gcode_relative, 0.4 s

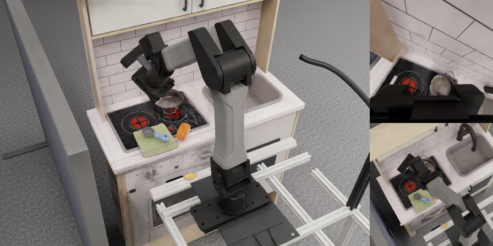R 412 14 72, 63 2 -78, 34 -91 25, 31. Camera -495 382 847, 66 -34 -67, -45 -90 1

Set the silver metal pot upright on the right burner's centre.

G91 G1 X14.6 Y1.3 Z-19.1 A0.1 B-0.4 C0.0 S30.4
